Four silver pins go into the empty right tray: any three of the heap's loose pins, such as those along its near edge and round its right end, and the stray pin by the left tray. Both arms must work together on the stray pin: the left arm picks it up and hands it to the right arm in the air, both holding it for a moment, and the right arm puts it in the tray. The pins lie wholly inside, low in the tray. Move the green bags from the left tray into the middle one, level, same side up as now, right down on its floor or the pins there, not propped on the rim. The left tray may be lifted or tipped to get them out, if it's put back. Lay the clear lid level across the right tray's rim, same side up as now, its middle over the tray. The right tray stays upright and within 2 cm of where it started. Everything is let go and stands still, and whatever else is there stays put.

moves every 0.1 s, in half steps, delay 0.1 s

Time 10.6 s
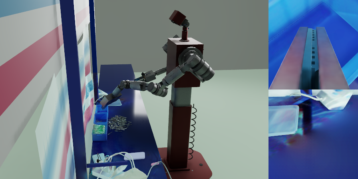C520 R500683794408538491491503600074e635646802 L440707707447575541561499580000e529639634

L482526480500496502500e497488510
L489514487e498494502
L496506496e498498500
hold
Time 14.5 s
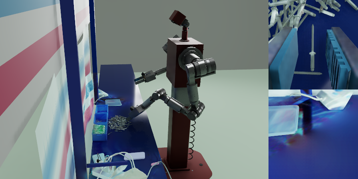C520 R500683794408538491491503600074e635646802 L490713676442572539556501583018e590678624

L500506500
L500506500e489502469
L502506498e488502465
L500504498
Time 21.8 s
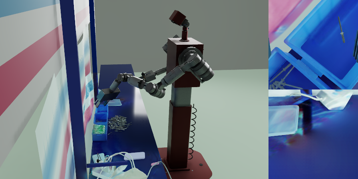C520 R500683794408538491491503600074e635646802 L439693691451581533571514569062e526636624

L504462442478514498500
L502472458484512498500
L500486478492506499500
L501496494
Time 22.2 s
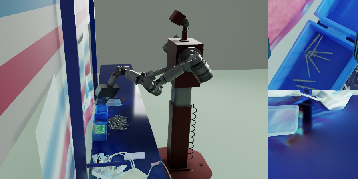C520 R500683794408538491491503600074e635646802 L440685680456586526578523559062e522630620

hold
hold
hold
L499504494498502500500e498496500
L499510476492506497500e498494496
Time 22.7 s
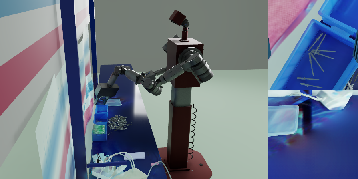C520 R500683794408538491491503600074e635646802 L440685679456586525578523558062e522629619

L499518454486510497500e497492488
L499524434482514496500e496490479
L499528415479516494500e497488476
L502530402475518491500e495484471
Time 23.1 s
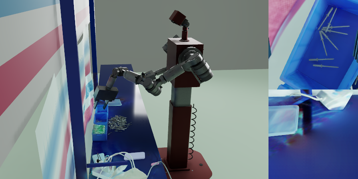C520 R500683794408538491491503600074e635646802 L440690668460590519584527548062e522627616

L505528394475522491500e495484467
L508524390477522490500e498484466
L512522389479522488500e497482468
L515516395481522488500e499482468
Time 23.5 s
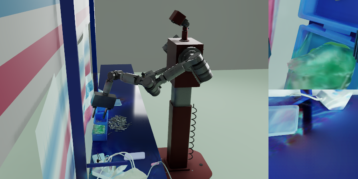C520 R500683794408538491491503600074e635646802 L441696645469595508592527528062e521624609

L516512403483518488500e499482472
L515508415487516489500e499484476
L513504431491514489500e500486480
L511502449495510493500e502490482
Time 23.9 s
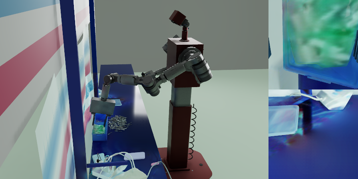C520 R500683794408538491491503600074e635646802 L445699625479598500597521511062e521621603

L507500473498506498500e502496484
L503500490e500498496
hold
hold
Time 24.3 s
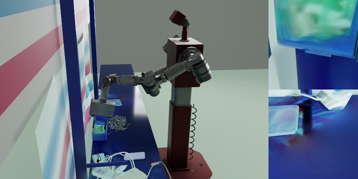C520 R500683794408538491491503600074e635646802 L446699618481598499598519508062e521620600

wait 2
L500510500e499502506
L500532500500502500500e501512514
L500534502e500512516
L502518502e499506510
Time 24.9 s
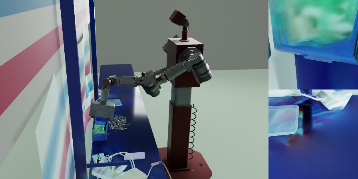C520 R500683794408538491491503600074e635646802 L446702618481598500598519507062e521621601

hold
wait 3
L500502500
L500504498
L498504498
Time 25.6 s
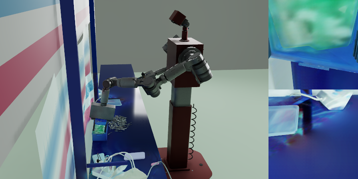C520 R500683794408538491491503600074e635646802 L446704619481598500598519507062e521622602

L498504498e502514516
L500504500e503516514
L500506496
L500504498
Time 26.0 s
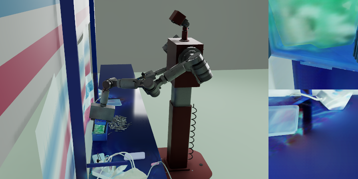C520 R500683794408538491491503600074e635646802 L446705618481598499598519507062e522624603

hold
L500504500
L500506500e499504512
L500504500e501504512
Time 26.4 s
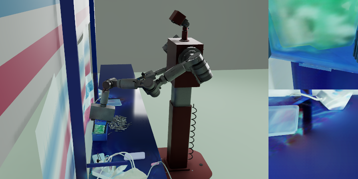C520 R500683794408538491491503600074e635646802 L446705618481598500598519507062e522624603

L500504500
L500506500
L500506500
L500504502
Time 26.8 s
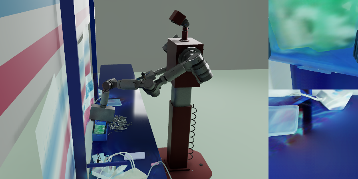C520 R500683794408538491491503600074e635646802 L446706618481598500598519507062e522625604

L500504502
L500504500
L500504500
L500506500
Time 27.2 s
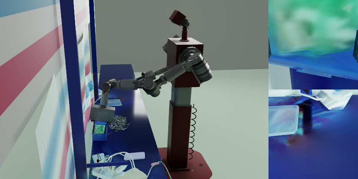C520 R500683794408538491491503600074e635646802 L446707618481598500598519507062e522625604

L500506500
L500504500
hold
L498502500
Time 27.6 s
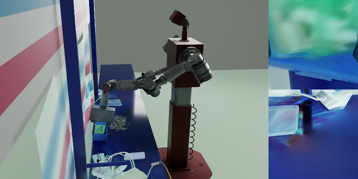C520 R500683794408538491491503600074e635646802 L446708618481598500598519507062e522625605

L498504498
L496502500
L496502500e496494518
L496502500
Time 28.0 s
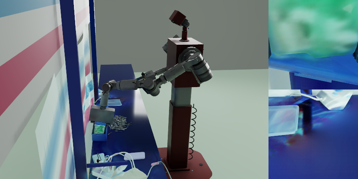C520 R500683794408538491491503600074e635646802 L445709618481598499598519507062e521625606

L498504500
L498502500
L500500500
hold
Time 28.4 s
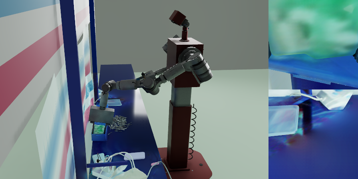C520 R500683794408538491491503600074e635646802 L444709617481598499598519506062e521624608

hold
hold
hold
L498498498
L498498498
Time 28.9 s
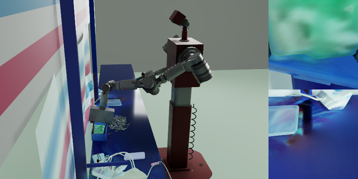C520 R500683794408538491491503600074e635646802 L444709618481598500598519506062e521624608

L498496498
L498496498
L498496498
L498500498
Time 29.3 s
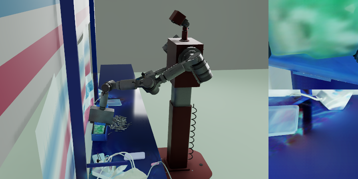C520 R500683794408538491491503600074e635646802 L444709617481598499598519507062e521624608

Le497494512
L500504500
L500506500e497492512
Le497492514
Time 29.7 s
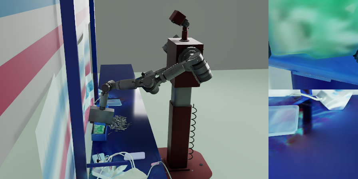C520 R500683794408538491491503600074e635646802 L444709617481598500598519507062e521623608

L498502500e497492514
L500504500e496490516
L500504502
L500506500e496490516
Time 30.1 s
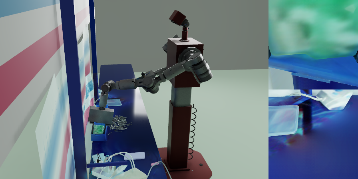C520 R500683794408538491491503600074e635646802 L444710617481598499598519506062e521623609

L500506500e496490518
L500500500
L500500500
hold
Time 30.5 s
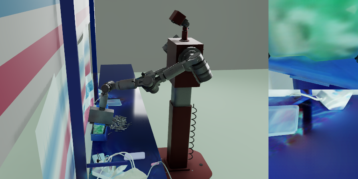C520 R500683794408538491491503600074e635646802 L444710617481598499598519506062e520623610

hold
hold
L500498498
L498496498
hold
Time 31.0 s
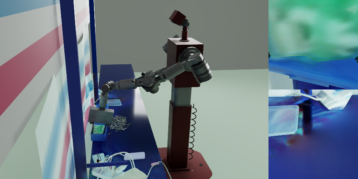C520 R500683794408538491491503600074e635646802 L444710617481598499598519506062e520623610

L498494500
L500496500
Le497490512
L498502500e496488518
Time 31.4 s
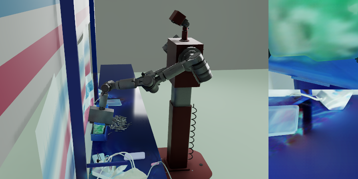C520 R500683794408538491491503600074e635646802 L444710617481598500598519506062e520622610

L498504500e496486522
L500502504e496488518
L500504502e496490518
L500506498e495488524
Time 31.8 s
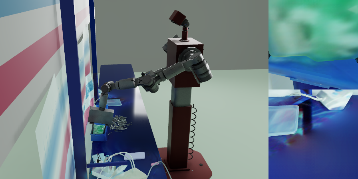C520 R500683794408538491491503600074e635646802 L444710617481598500598519506062e520621610

L498504500e497488526
Le497490526
Le500498520
hold
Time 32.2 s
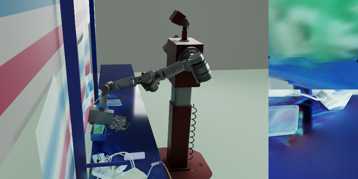C520 R500683794408538491491503600074e635646802 L443711617481598500598519506062e519619612

hold
L500498500
L500496500
hold
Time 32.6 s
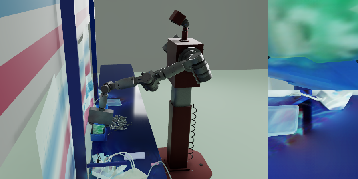C520 R500683794408538491491503600074e635646802 L443711617481598500598519506062e519619612

hold
hold
hold
L500500500500500500495
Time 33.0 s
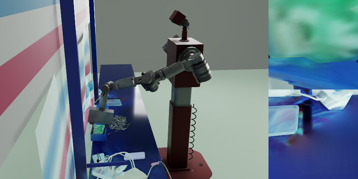C520 R500683794408538491491503600074e635646802 L443711617481598500598519506062e519619612

L500500500500500500495
L500500500500500500493
L500500500500500500495
L500500500500500500493
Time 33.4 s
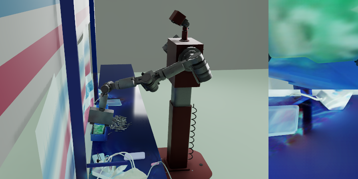C520 R500683794408538491491503600074e635646802 L443711617481598500598519506059e519619612

L500500500500500500506
hold
hold
hold
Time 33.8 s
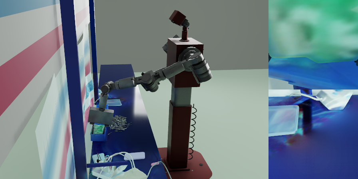C520 R500683794408538491491503600074e635646802 L443711617481598500598519506059e520620611

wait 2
L504480500
L508462499
L510442499
L507428495
L503436494e501494486
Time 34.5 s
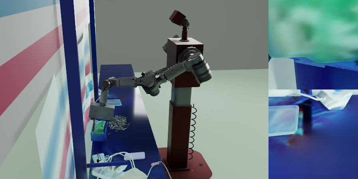C520 R500683794408538491491503600074e635646802 L445701617481598500598519506059e521621603

L502450498e500498498
L500474502
hold
hold
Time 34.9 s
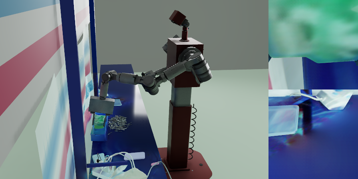C520 R500683794408538491491503600074e635646802 L446693616481598499598519506059e521620601

hold
L491508549504498502500e495504526
L482522655513496509500e492512578
L485522734521496514500e494516610
L499512699517498510500e500510595
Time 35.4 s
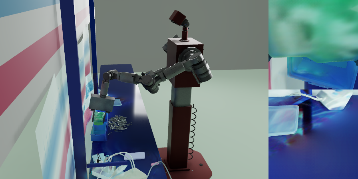C520 R500683794408538491491503600074e635646802 L443695638476597505597523511059e520621609

L505504589508500503500e501502544
L501500514
hold
hold
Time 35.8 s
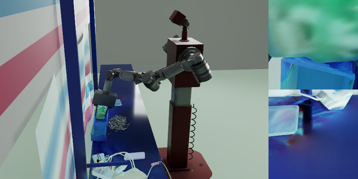C520 R500683794408538491491503600074e635646802 L443697657474596511596525512059e520622620

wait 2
L498528502e501504510
L498578502e505514527
L502584502e507518529
L504542502e504510515
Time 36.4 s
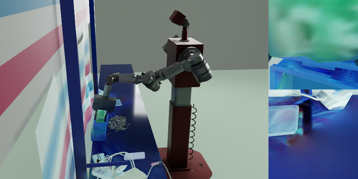C520 R500683794408538491491503600074e635646802 L443707656474596510596525513059e521623622

L500508500
hold
hold
hold
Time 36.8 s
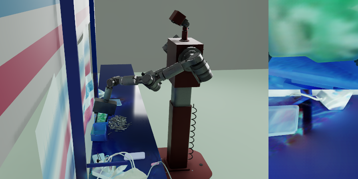C520 R500683794408538491491503600074e635646802 L443710656474596510596525513059e521624624

hold
L500500500500500500514
L500500500500500500506
hold
hold
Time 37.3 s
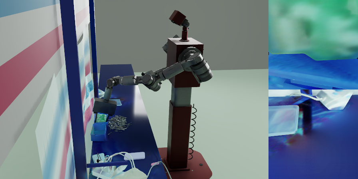C520 R500683794408538491491503600074e635646802 L443710656474596510596525513065e521624624

hold
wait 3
L504482496
L511466495
L510464497
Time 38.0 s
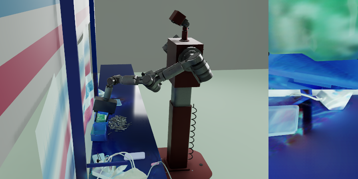C520 R500683794408538491491503600074e635646802 L443707657473596511596525513065e521625622

L511468493
L504480496
L500496498e504510502
Le504510504
